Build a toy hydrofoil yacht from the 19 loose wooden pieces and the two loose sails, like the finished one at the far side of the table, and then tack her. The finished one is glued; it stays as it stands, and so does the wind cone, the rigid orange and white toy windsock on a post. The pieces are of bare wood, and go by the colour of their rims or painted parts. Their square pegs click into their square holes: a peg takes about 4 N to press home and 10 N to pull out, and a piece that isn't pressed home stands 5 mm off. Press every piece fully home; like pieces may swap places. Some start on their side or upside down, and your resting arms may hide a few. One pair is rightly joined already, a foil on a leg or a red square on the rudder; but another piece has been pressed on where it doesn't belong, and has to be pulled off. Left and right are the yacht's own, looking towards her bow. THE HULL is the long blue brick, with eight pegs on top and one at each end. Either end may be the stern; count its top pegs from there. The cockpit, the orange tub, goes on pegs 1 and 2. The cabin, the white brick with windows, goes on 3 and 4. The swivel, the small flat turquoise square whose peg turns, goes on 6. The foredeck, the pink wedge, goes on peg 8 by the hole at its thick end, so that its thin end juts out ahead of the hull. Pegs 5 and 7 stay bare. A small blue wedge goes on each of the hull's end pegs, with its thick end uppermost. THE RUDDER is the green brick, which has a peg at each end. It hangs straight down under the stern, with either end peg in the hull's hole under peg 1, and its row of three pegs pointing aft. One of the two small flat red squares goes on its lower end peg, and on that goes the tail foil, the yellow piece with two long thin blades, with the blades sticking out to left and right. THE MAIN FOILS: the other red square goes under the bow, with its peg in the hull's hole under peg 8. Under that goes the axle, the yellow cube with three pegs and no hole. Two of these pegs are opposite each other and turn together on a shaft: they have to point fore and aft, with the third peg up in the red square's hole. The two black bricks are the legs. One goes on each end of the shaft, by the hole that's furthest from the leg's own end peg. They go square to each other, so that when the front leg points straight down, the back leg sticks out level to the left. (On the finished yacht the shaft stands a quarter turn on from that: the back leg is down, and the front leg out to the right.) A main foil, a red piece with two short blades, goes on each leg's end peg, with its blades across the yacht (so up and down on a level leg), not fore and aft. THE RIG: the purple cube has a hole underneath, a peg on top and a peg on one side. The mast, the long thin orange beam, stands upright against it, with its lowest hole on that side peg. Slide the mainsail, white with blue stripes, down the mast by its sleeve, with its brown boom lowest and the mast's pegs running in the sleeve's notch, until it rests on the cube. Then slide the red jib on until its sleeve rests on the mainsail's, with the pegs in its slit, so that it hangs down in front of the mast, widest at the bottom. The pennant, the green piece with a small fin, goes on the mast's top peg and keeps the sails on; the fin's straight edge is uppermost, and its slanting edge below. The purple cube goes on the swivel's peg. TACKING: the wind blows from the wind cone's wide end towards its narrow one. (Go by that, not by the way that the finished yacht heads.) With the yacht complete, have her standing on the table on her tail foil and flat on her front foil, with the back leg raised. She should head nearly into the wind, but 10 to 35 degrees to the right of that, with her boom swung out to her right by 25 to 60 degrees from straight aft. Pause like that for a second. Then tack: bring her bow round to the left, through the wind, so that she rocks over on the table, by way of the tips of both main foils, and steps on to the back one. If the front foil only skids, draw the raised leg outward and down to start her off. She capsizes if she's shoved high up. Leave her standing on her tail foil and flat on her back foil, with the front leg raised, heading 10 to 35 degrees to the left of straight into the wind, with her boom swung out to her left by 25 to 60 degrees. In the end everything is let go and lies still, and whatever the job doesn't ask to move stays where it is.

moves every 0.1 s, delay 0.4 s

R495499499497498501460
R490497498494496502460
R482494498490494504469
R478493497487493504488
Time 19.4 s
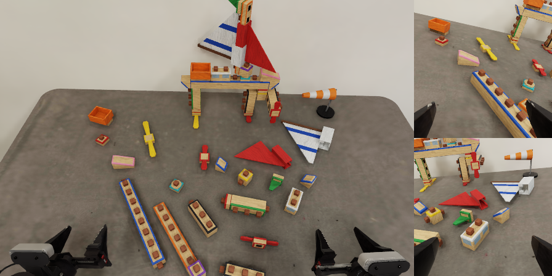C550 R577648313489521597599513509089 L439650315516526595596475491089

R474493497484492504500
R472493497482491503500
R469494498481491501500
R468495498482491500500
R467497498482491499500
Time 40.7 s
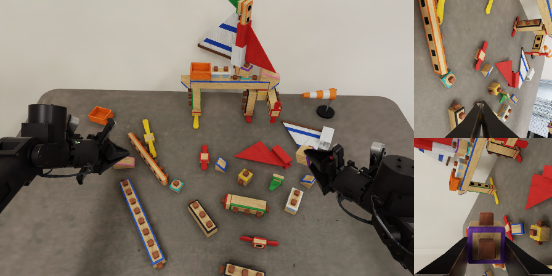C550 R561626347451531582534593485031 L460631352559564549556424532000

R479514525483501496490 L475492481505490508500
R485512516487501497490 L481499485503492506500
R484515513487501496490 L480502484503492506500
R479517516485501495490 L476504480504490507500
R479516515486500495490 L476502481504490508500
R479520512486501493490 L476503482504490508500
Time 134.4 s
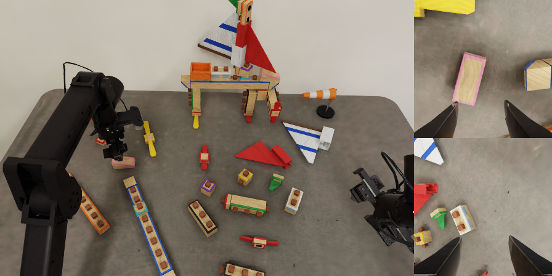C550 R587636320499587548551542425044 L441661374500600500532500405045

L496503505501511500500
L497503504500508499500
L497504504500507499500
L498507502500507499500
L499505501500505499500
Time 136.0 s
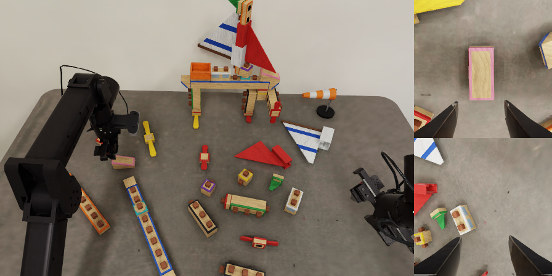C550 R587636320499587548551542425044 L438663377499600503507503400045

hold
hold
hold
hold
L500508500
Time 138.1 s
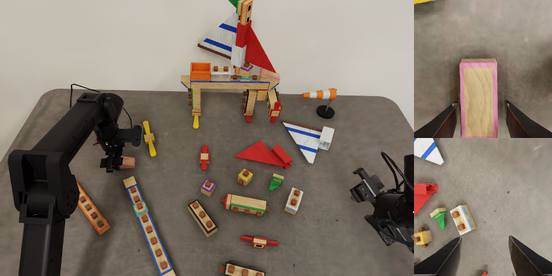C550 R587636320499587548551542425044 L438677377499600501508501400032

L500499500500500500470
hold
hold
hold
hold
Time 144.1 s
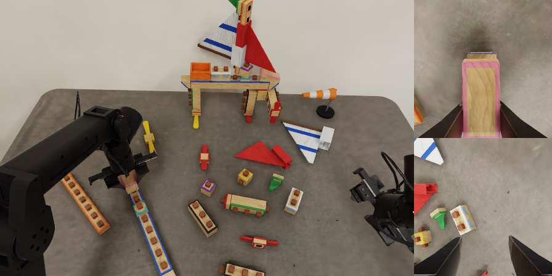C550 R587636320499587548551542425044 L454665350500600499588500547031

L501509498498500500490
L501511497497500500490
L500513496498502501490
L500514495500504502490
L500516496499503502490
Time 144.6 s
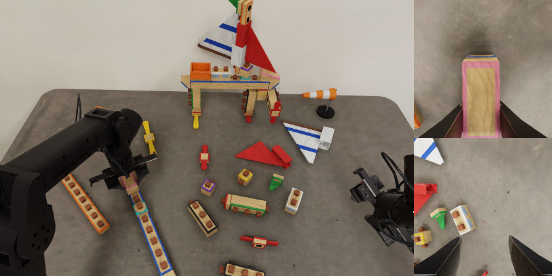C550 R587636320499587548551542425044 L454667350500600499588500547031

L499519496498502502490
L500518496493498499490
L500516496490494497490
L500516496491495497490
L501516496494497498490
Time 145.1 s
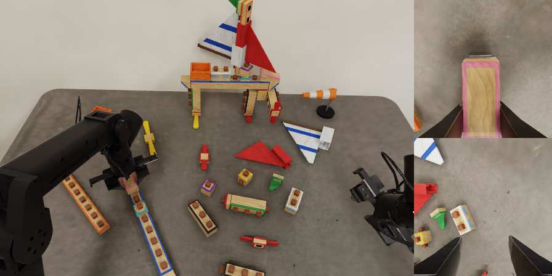C550 R587636320499587548551542425044 L454667350499600503589500545031

L501510498499501500490
L501504500503503501490
L501505499501503501490
L500503499
L500504499
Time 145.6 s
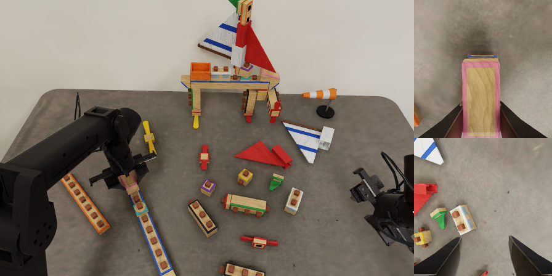C550 R587636320499587548551542425044 L454667350502600498587499549031

L501504499
L501504499
L501504499
L501504499
L501504499
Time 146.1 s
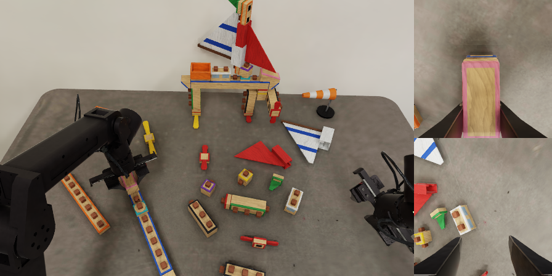C550 R587636320499587548551542425044 L454667350501600499588500547031

L501504499
L501503499
L501503499
L500503499
L500503499
L501503499
L501503499
L500503499
L500503499
L500503499
L500507498
L500511496498500501490
L500514495498497502490
L498515495499493503490
L498516495499494502490
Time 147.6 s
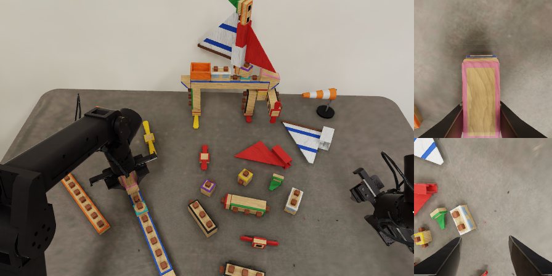C550 R587636320499587548551542425044 L454667350501600499588500547031

L498518495498496502490
L499517496495498498490
L499517496492499496490
L501516495491500497490
L501516494492500501490
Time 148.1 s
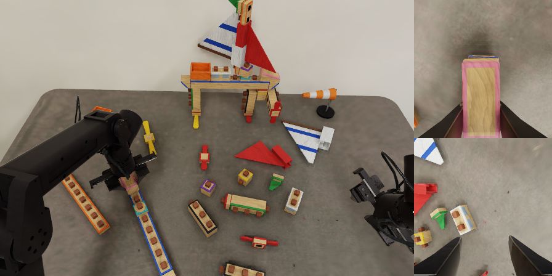C550 R587636320499587548551542425044 L454667350500600502586499551031

L499515493495503505490
L497512494497506506490
L497512494499507504490
L497512494501509503490
L497512494501508501490
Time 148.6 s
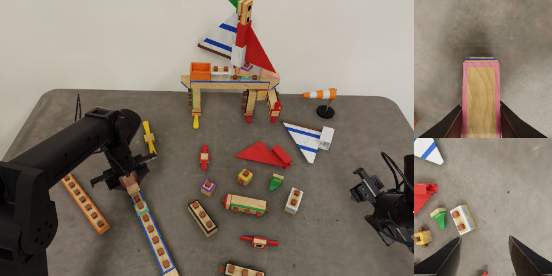C550 R587636320499587548551542425044 L454668350500600497587501549031

L497511495500505499490
L499511494497503496490
L499511494494502495490
L499510494493498497490
L499510494492494498490
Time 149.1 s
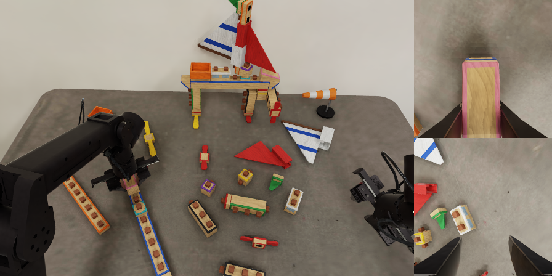C550 R587636320499587548551542425044 L454669350499600503591500542031

L499510494492491501490
L499510494492489503490
L500502497498495502490
L500495501504502501490
L500495500504503501490
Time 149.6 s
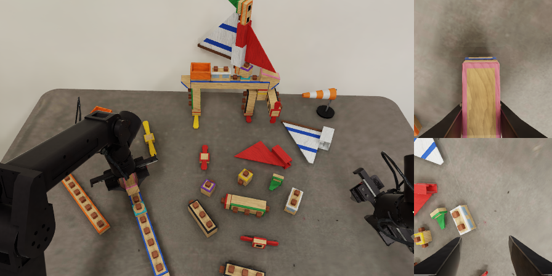C550 R587636320499587548551542425044 L454669350503600497589499545031

L499494500
L498494500
L499494500
L499494500
L499494500
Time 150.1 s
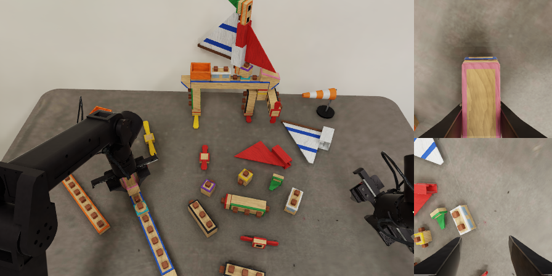C550 R587636320499587548551542425044 L455669350501600498588500547031

L499494500
L499494500
L500495500
L500497500
hold
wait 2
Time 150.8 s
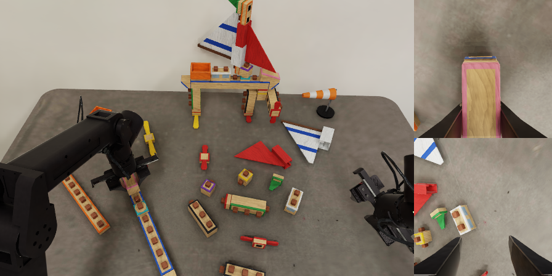C550 R587636320499587548551542425044 L455668350500600499589500546031

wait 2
L500497500502499500490
L501495500503499501490
L500495500
L500496501
L500498500
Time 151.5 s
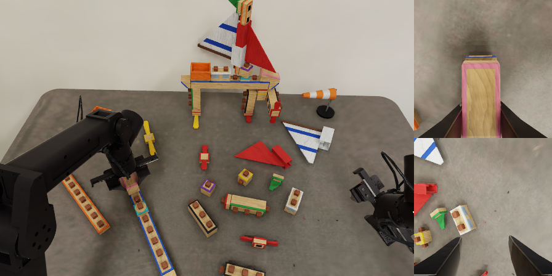C550 R587636320499587548551542425044 L455667349500600499589500546031

hold
hold
hold
hold
L499501500
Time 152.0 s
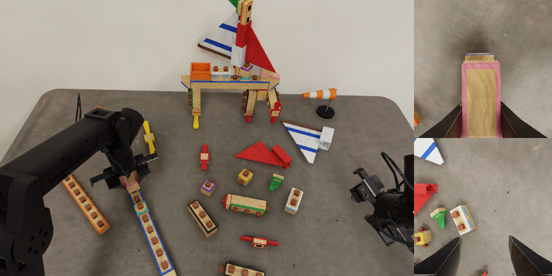C550 R587636320499587548551542425044 L455665350500600501588500547031

L499501501501500501490
hold
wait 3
L500503500
L500504500
L500505500
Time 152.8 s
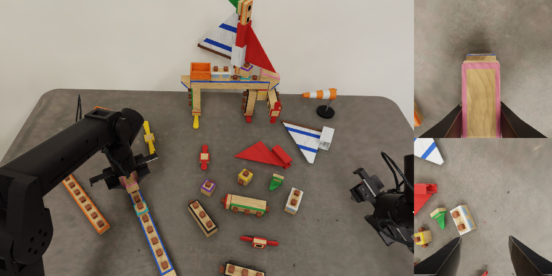C550 R587636320499587548551542425044 L455665350499600502588500547031

L500505501
L500505501
L500505501
L499511497498500500490
L498516494496500501490
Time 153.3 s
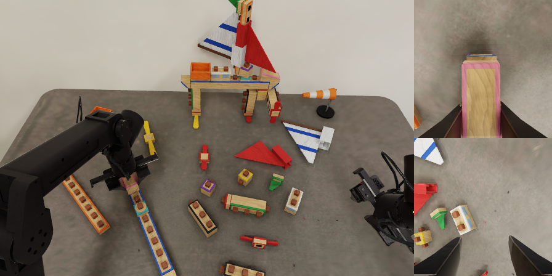C550 R587636320499587548551542425044 L455667350499600502588500547031

L498516494497504502490
L498514494499507503490
L497514494498506503490
L497516494497504503490
L498515493492503501490
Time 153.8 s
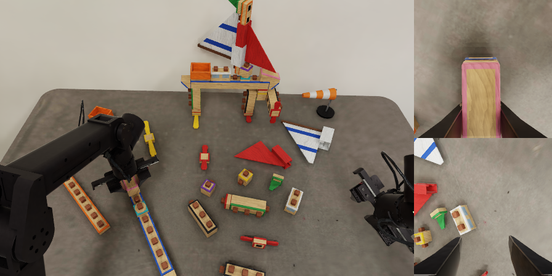C550 R587636320499587548551542425044 L455670349499600502589500546031

L498513493489502500490
L498512493491501501490
L497512492495501503490
L497513493498497503490
L497513493500493503490
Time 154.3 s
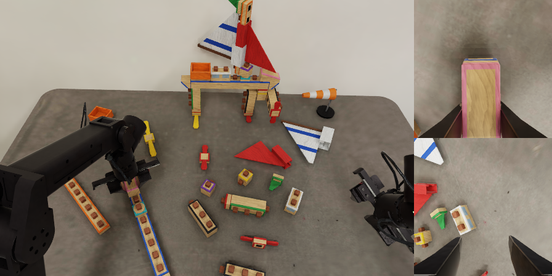C550 R587636320499587548551542425044 L455670349497600500591503542031

L497513494500491501490
L497513494499489499490
L499513493497492497490
L499513494495496496490
L499512493492498497490
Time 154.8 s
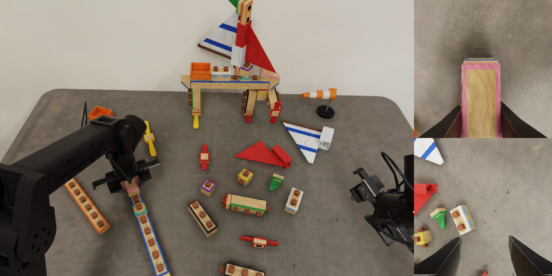C550 R587636320499587548551542425044 L455670349497600503589502546031

L499512493491499498490
L499512492491502500490
L498512492492506502490
L497512493494509504490
L497512493496510506490
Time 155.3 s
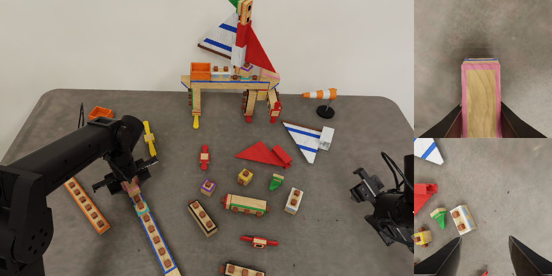C550 R587636320499587548551542425044 L455671349500600501586500551031

L497503498501504503490
L499493502505498499490
L499492502503498498490
L500491502
L500495501
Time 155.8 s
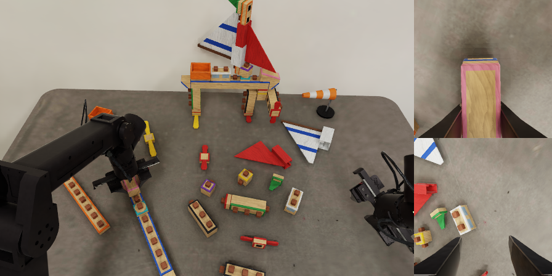C550 R587636320499587548551542425044 L455671350498600500589502545031

L501497499
L501498498
L501498499
L501498499
L501498499
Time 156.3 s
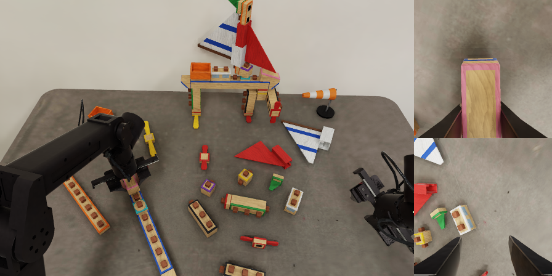C550 R587636320499587548551542425044 L454669350498600503589500546031

L501498499
hold
hold
hold
hold
hold
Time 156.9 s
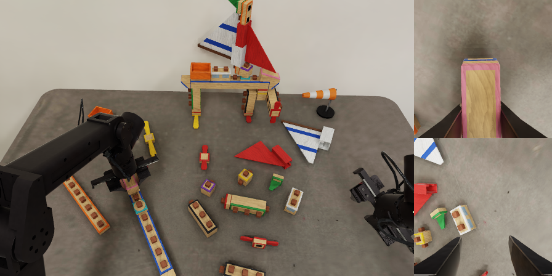C550 R587636320499587548551542425044 L454668350498600502589500546031

L500503500
L500505500
L500505500500500500515
L500503500500500500515
L500503500500500501513
L499503500
L498503500
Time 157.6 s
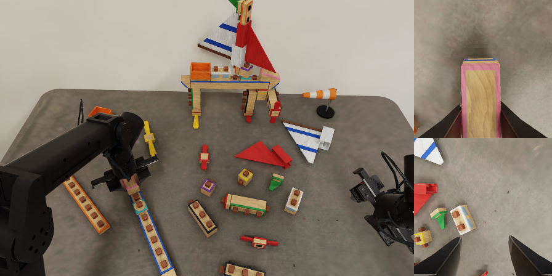C550 R587636320499587548551542425044 L455669350499600502589500546032

L499502500
hold
R493503501499502503500 L499491500
R485506501498504506500 L499479500
R475510500496506509500 L500471500
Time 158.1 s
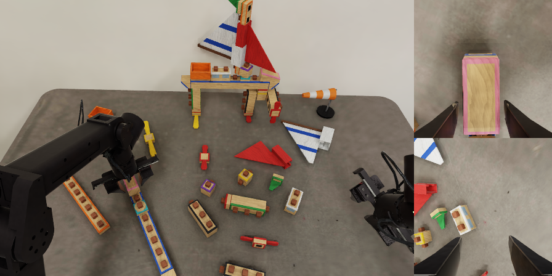C550 R587636320499587548551542425044 L455669350499600502589500547045

R469512499495509512500 L500470499
R466514497493511513500 L505478503501503502500
R465514495492512513500 L510484508503505502500
R474510496494510510500 L510491508502505502500
R475510494493510510500 L513497511504506502500
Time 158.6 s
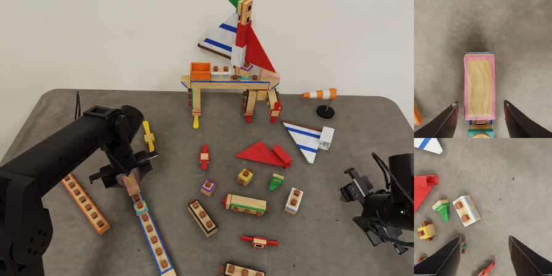C550 R578639320493589545543543421044 L455661351499600503589500546045

R470512492491511510500 L517502515506508503500
R474511492492509508500 L515502514506507502500
R474511489492510508500 L519502517507508501500
R471512487490511508500 L521503519508509502500
R475511488491510507500 L519503517507508502500
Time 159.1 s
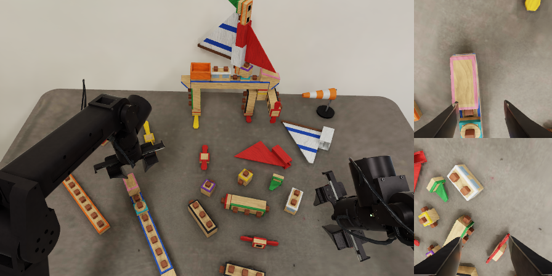C550 R564644318484592536524539411044 L460657355496600508592501539045

R477511487491510506500 L524503517508509502500
R476511484490511505500 L529502521509510502500
R476512483490510505500 L530503522510510502500
R478512482490511504500 L532503519510510502500
R478512480490511504500 L534502519511510502500
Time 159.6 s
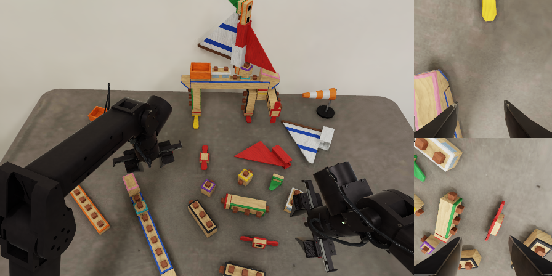C550 R552649313478594528508530405044 L470659361495598519596499527045

R480511481490511503500 L532502519510510501500
R481511480490511502500 L533502517510510501500
R482512480490510502500 L532501515510509501500
R487510483491509501500 L526501513509507501500
R490509485493508500500 L523500511507506500500
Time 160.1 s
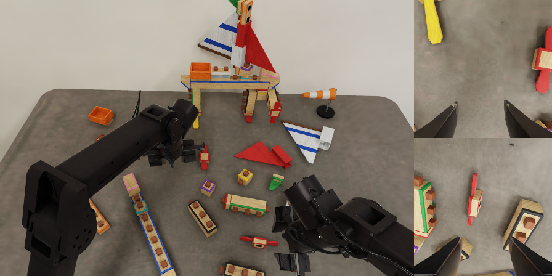C550 R540654305475595518493516402044 L486661369497594534599499511045

R491508486494506500500 L520500510506505500500
R493508487495506500500 L516500509506504500500
R495507490495505499500 L514500507505503500500
R497505493496503499500 L510499505504502500500
R499506495497502499500 L507501505502502500500
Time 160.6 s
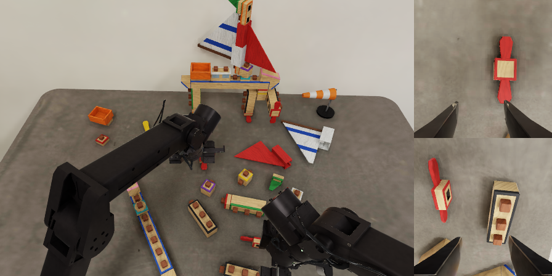C550 R533658298474596510481505402044 L497663373500590544600500500045

R498507496 L507502506502502500500
R498509496 L507504506
R498509496 L507504506503502500500
R499509496498502499500 L507502506503502500500
R500507497 L506501505503502500500
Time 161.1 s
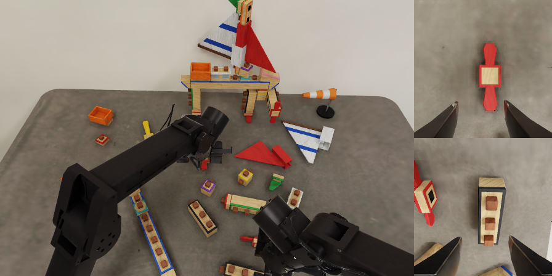C550 R531660296475596508477502403044 L502664374501588547600500497045

R501504498 L504501503
R501502498 L502500503
R502502497 L501500502
R502502497 L501500502
R502502498
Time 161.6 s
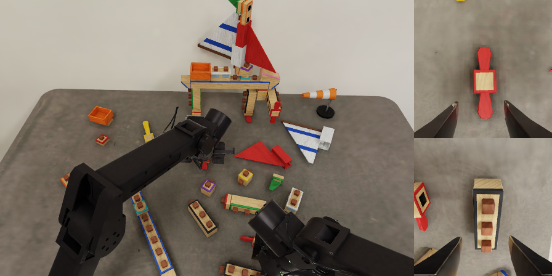C550 R530663296474596508476501403044 L503665376502587549600500495045

R502502498
R502501498
R501501499
hold
hold
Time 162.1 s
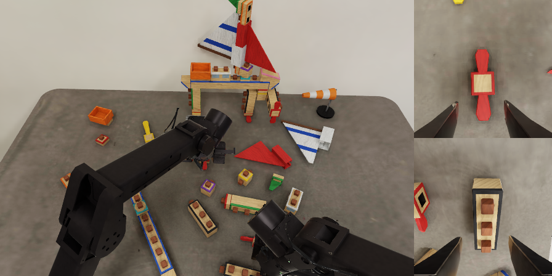C550 R530663296475596507476501403044 L504665376502587550600500495045

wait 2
R498507500 L501506504
R497514501 L502513507500499500500
R495519502 L502517509
R494517503 L500516510499498500500
R494514503 L499511510
R495511502 L498510507
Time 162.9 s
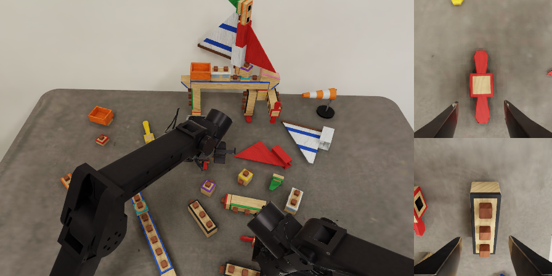C550 R530666295476597506476500403044 L505667377502587550600500495045

R495509502 L499509505
R496508502 L500507505
R497507502 L500506505
R497507501 L499506505
R497508501 L499507505
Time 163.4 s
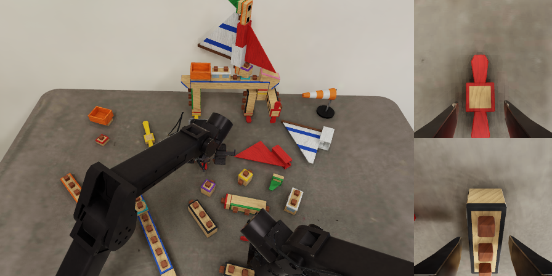C550 R528673296476597506476500403044 L505674381501587549600501496045

R498507501 L500506504
R498504501500500501460 L500503502500500499460
R499501501500500501460 L500501501500500499460
R499500501500500501468 L500500500500500499469
R499500500500500501469 L499500500500500499470
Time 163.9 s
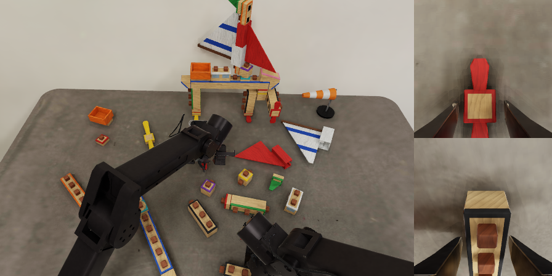C550 R527676296476597506476500403044 L505677382501587550600501497045

R500500500500500501469 L499500500500500499470
R500500500500500501469 L499500500499500500470
hold
hold
L500502499
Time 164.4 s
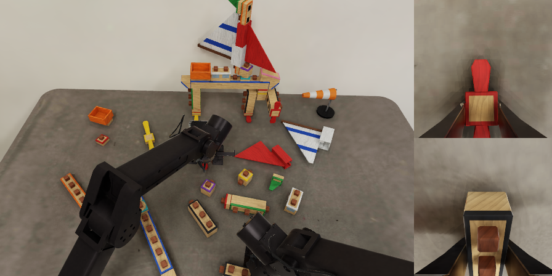C550 R527676296475597507476500403031 L505677383501586550600500497031

L501501499
R500490500 L500490499
R500479500 L500477499
R499471509497495503490 L493463494501499497490
R498470517494490506490 L486453488503498494490
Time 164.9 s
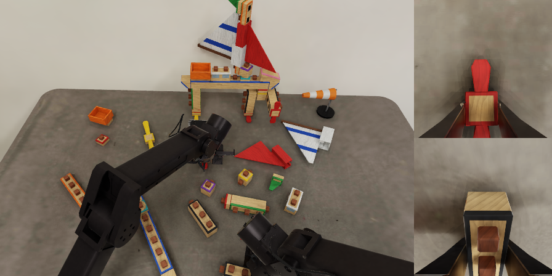C550 R527676296475597507475500403031 L505677383501587550600500497031

R498476519494488508490 L482455485504498492490
R498481515495488509490 L482463486504497492490
R498484515496489509490 L483470484503498493490
R498488510498492506490 L490479490502498495490
R498488511499493507490 L490479488503498494490
